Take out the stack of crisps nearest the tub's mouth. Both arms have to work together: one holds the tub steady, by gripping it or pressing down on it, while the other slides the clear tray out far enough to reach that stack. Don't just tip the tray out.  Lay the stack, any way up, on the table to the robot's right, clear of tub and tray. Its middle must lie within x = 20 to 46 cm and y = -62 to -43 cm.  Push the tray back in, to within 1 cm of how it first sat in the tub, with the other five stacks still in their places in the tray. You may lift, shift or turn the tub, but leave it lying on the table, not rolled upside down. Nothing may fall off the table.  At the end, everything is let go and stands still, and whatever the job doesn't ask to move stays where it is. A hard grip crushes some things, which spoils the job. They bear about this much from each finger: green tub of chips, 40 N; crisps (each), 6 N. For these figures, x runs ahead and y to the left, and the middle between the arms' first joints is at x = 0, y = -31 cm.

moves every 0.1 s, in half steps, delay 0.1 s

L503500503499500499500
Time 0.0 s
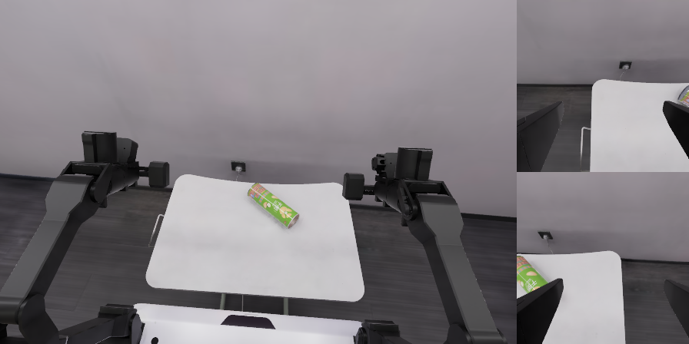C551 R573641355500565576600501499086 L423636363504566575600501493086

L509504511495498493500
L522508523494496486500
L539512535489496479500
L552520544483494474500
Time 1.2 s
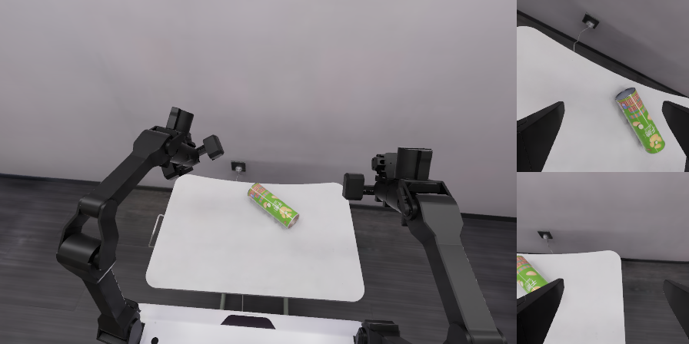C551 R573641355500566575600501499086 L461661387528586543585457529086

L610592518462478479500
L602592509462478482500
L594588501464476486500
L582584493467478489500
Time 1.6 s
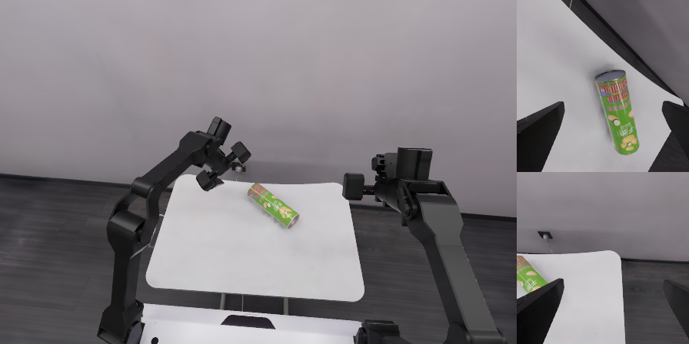C551 R573641355500566575600501499086 L482681389534591525573458554086

L569576489473482494500
L557562487478486494500
L542546489484490497500
L522526493490492499500
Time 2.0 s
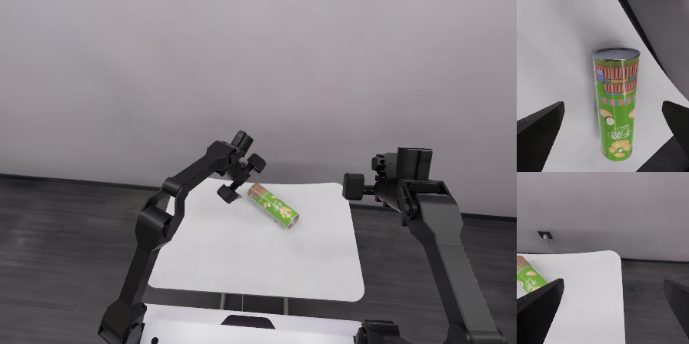C551 R573641355500566575600501499086 L493694386534593514566466567086

L508510500
hold
hold
hold
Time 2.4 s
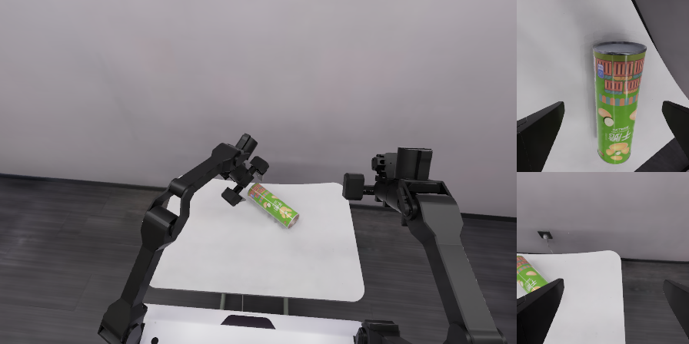C551 R573641355500566575600501499086 L494696386534593513564467569086

hold
R494504500502500504500 L510506501
R490510502503502508500 L519512503503498503500
R487512502505502510500 L524516503504498504500
R490508502503502508500 L516512501
R492508500503502508500 L513512504503498503500
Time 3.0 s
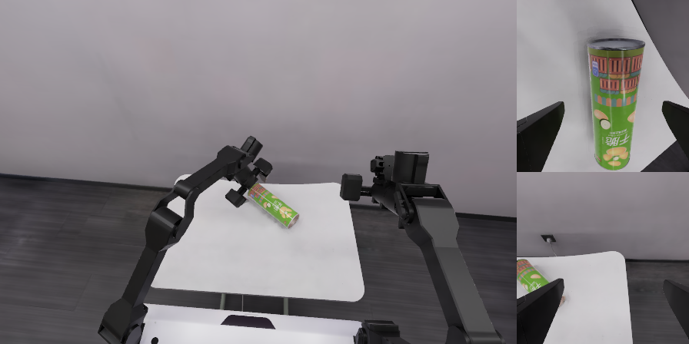C551 R571643355498564577600507497086 L498698386532594515565467568086

R489512501505502510500 L513518506503496503500
R489510503505502510500 L516518506
R486514504505502512500 L514520505504498504500
R487514502506502514500 L512522508504498504500
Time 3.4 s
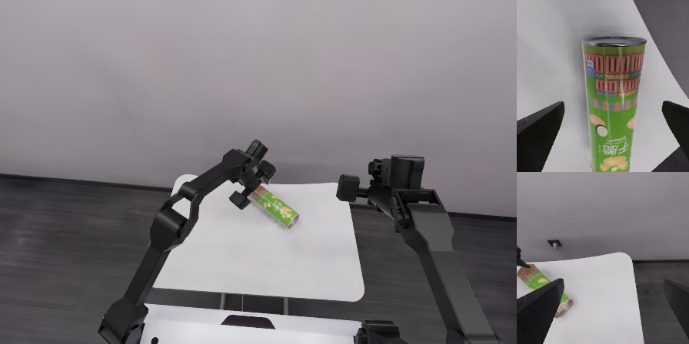C551 R570645356496562579599512495086 L500701387530594517564467569086

R490512502503502511500 L507520507504496504500
R489512501505502510500 L506524505500498503495
R486514501505504510500 L506524508500500500495
R487512502505502510500 L506522508
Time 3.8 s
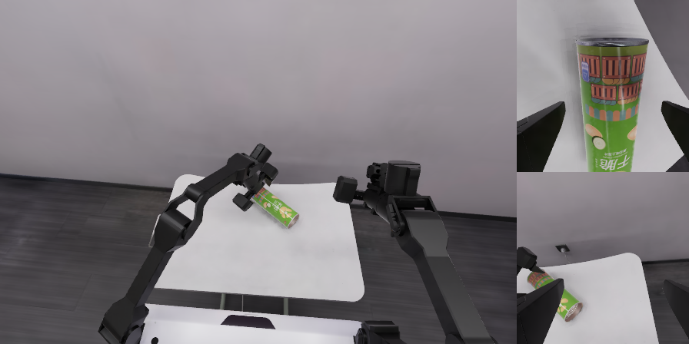C551 R566648356492558581598521494086 L502706388528594519564467569078

R489512503503502511500 L506522505
R489514501505502512500 L506524508
R487512502505502512500 L505522507
R487512502505504512500 L506524508
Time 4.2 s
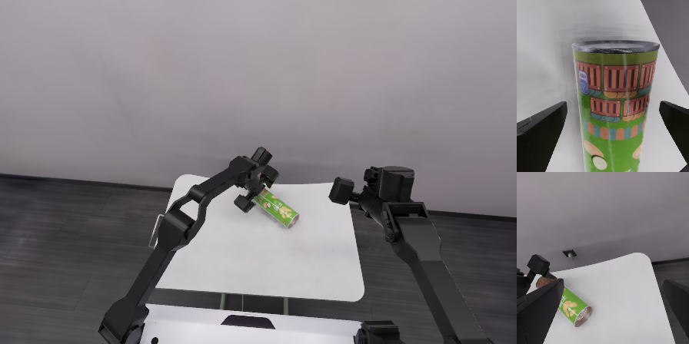C551 R564650357490555583596528493086 L503710389528594519564467569081

R486514504505504512500 L508524510
R490512502505502510500 L506520505
R489512501505502510500 L502514504
R485516502506502514500 L503512505
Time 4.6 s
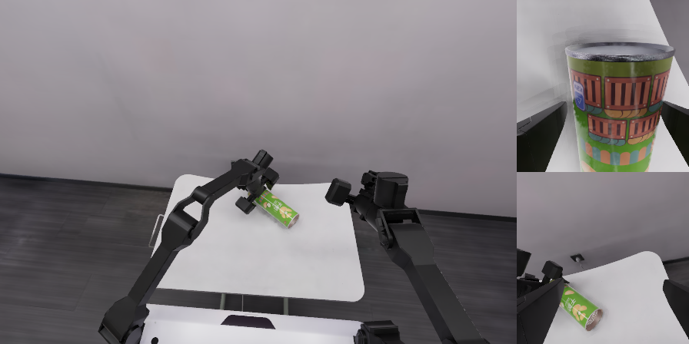C551 R562652357488552585593535492086 L504715391528594519564467569081

R480520504507504517500 L503510503500500500478
R480520504506504514500 L500506500499500501478
R482516502505502510500 L501500501500500500491
R490512502505502512500 L496492499500500500494
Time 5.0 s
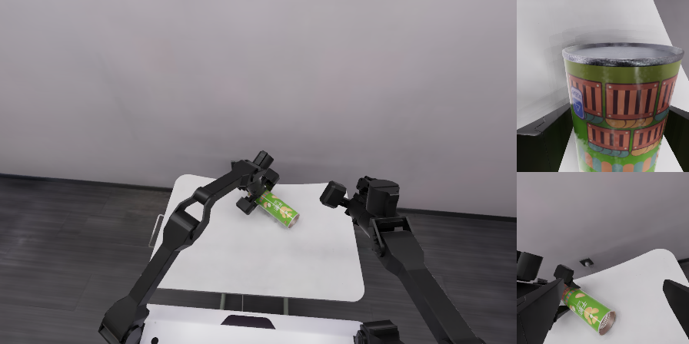C551 R558656358485546587589544492086 L504716391527594519564467569066

R492508500506502514500 L491482498500500500494
R494506500506504514500 L486478495499500499494
R493504502505502512500 L480482493498500496504
R496504502505502510500 L477486490
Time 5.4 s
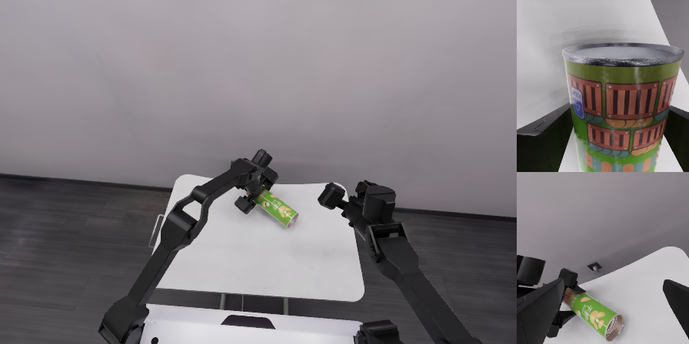C551 R556657358484541590585553491086 L501713390528594518564468570066

R497502500505502510500 L477490487497500497500
R497504500503502508500 L477488487
R494504500503502508500 L477488487498500496500
R497502500503502508500 L475488489498500496500
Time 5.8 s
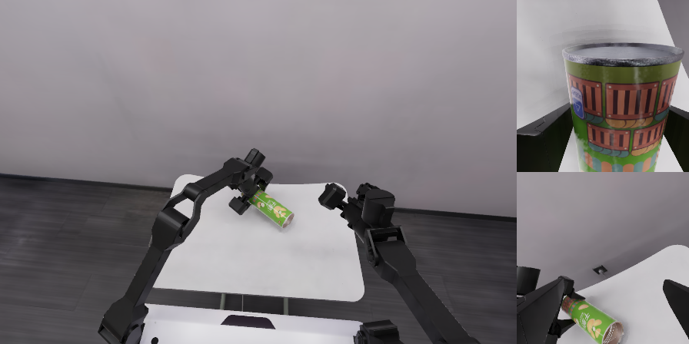C551 R555658359483538591581558492086 L497711387529594517563468571066

R497502500503500505500 L483492492
R497502500502500504500 L483492492497502497500
R497502500503502505500 L478492488
R497504500502502507500 L474494487
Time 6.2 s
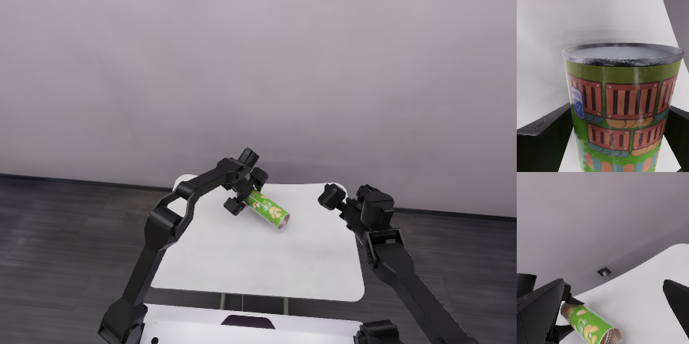C551 R555658359482535592579561492086 L493710385531594514563468571066

R497504500502500507500 L474494487498500496500
R497502500503502505500 L477494487
L482492490
R497502500502500504500 L478496491499500499500
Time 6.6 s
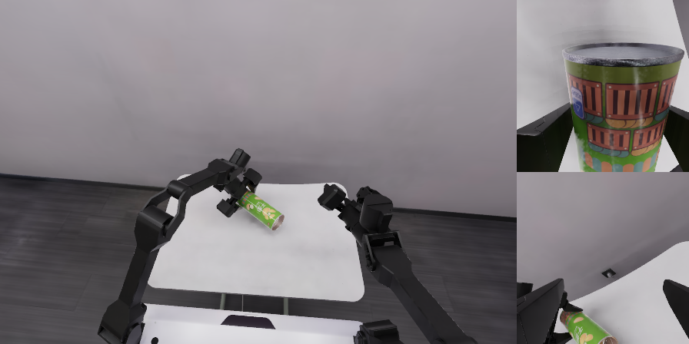C551 R554659359482533593576564492086 L488709383533593514562467571066

R500502500503500505500 L475496489
R497504500502500507500 L475494489498500496500
R499502501502502507500 L474496487
R497502500 L477494487
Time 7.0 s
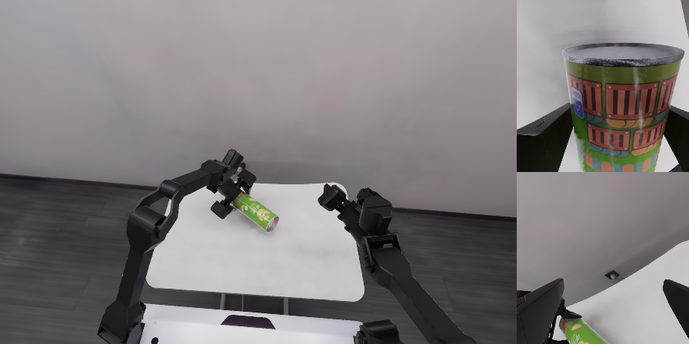C551 R554659359481531593573567493086 L483708380535593513561467572066

R500504500502502504500 L472496489499500499500
L483496492
R497504500502500504500 L484498491497500497500
R497502500502500504500 L479498487
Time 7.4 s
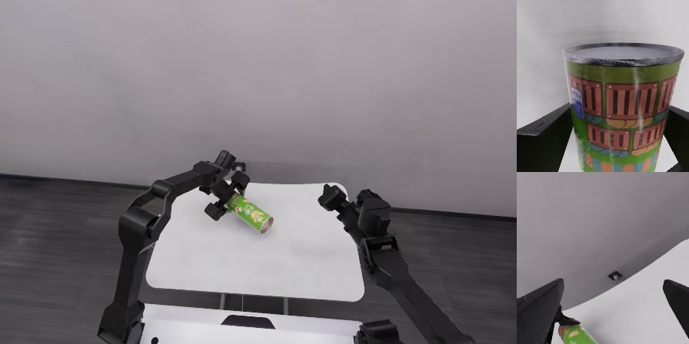C551 R554659359481529594572569493086 L479707378535593512561468572066

R499504501503502505500 L477496487500502497500
R497502500503502505500 L472498489
R497504500502502504500 L472498489500500497500
R497502500500502506500 L474500487
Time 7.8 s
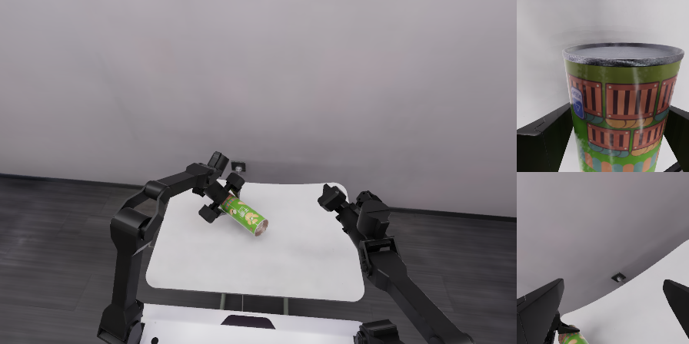C551 R553659359481527595569572493086 L473707376537592511561468572066

L483498492499500499500
R500504500502500504500 L483498492
R499502501503500505500 L480498490498502496500
R497502500503500505500 L477498490
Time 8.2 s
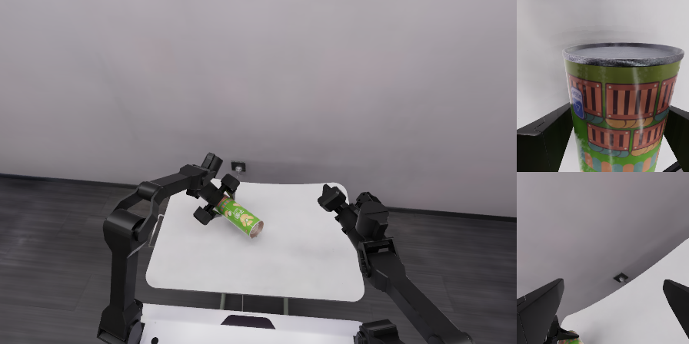C551 R553660359481526595567574493086 L470707374537592510561468573066

R497504500 L480502490
R497502500502500504500 L483500492
L483500492
R499502499502502504500 L486498495
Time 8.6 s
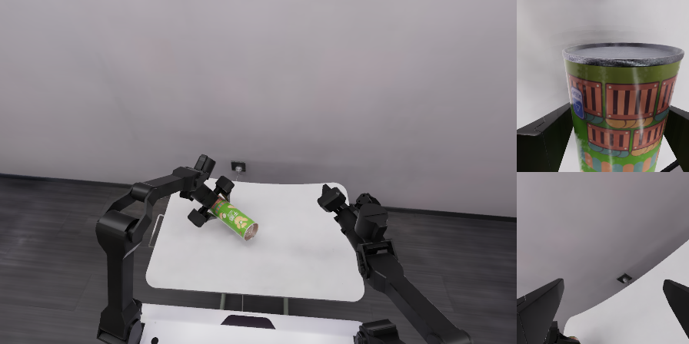C551 R552660360481523595565576494086 L465707372539592509561467573066

R497502500 L490498493499500499500
L493498496
R500502500500500503500 L491498498
R500502500 L493500496
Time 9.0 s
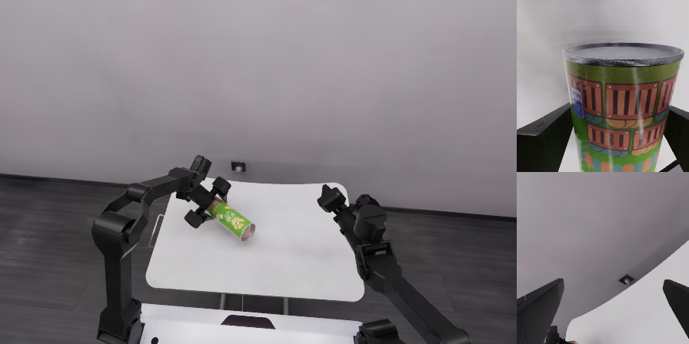C551 R552660360482523596564577494086 L463707371539592509560468573066

R500502500502500504500 L491498495
L491498498
L493498496500500497500
R500504500500502503500 L491500498
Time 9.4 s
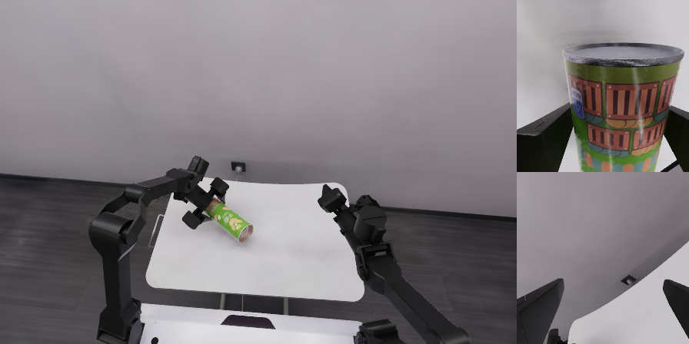C551 R552660360481521596562578495086 L462707370539592509560467573066

L493500496
R497500500502500504500 L494498497
R499500501 L493498496
R499504501502502504500 L493500496
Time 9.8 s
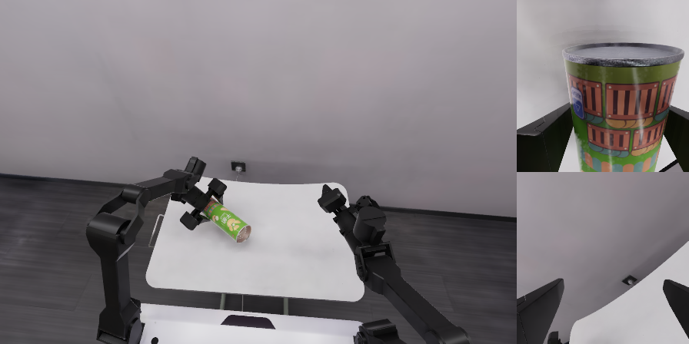C551 R552660360481520596561579495086 L460707369540591508560467573066

L493498496
L493498496
R497500500502500504500 L493498499499500499500
hold
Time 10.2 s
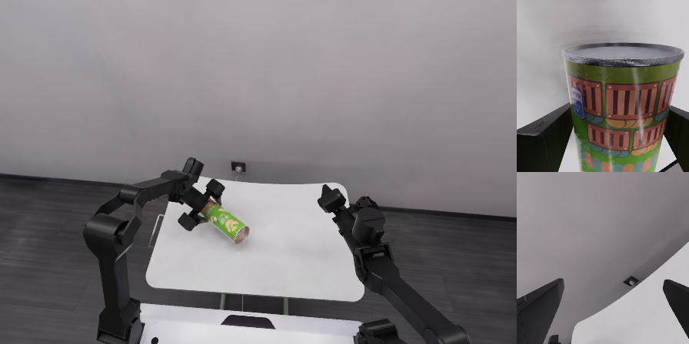C551 R552661360482520596560580495086 L459707368540591508560467573066

hold
hold
hold
R490504502499498501500
R463514505499490507500
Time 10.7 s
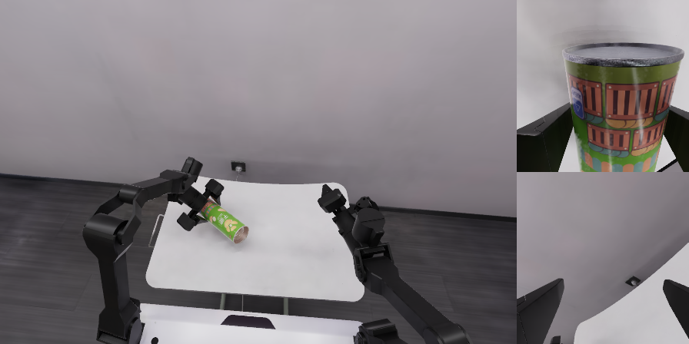C551 R551661360481519596559581495086 L458707368540591508560467573066

R425534505494482516500
R392550500493474523500
R365564486489468528500
R352574470485464529500
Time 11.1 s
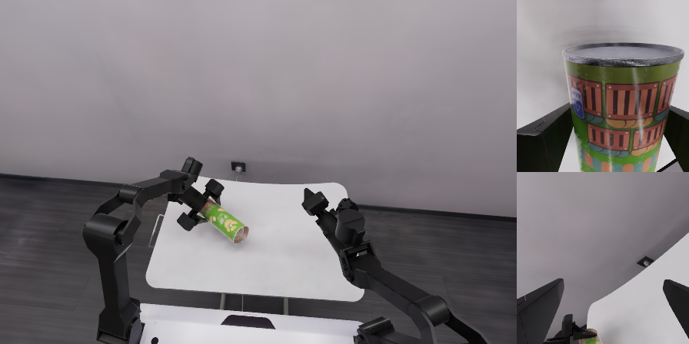C551 R534668360466520592550587500086 L458707368540591508560467573066

R350578451482464529500
R359578433480464528500
R377574422479466524500
R401564422480472519500
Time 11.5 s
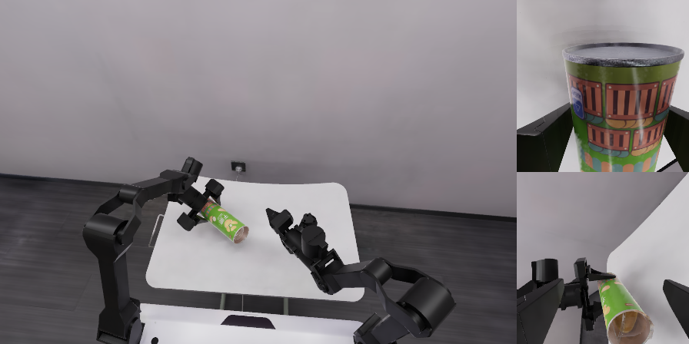C551 R505683348441521578532595498086 L458707368540591508560467573066

R430550434484478515500
R459530455489486509500
R485512484495496503500
R497504495
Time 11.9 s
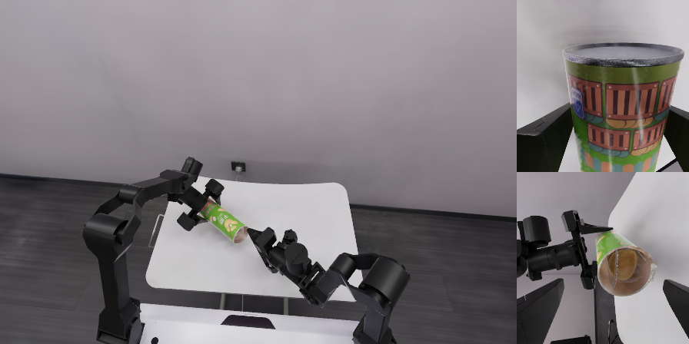C551 R492691336430523567525597493086 L459707368541591508560467573066

R500502500
R500502500
hold
R493506505501500501460
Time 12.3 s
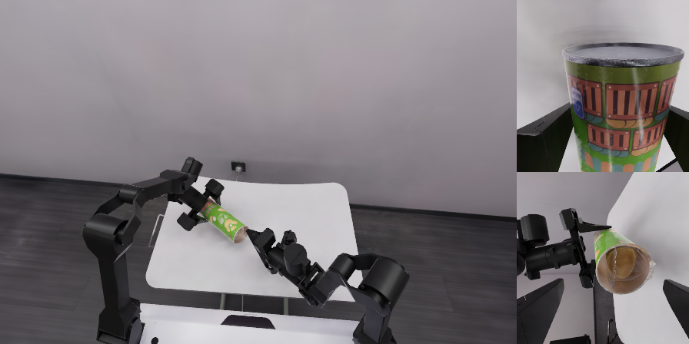C551 R492692337430523568525597493086 L459707368541591508560467573066

R485512508500500500460
R479510511500500500460
R479508511499500501464
R482510511500500500486
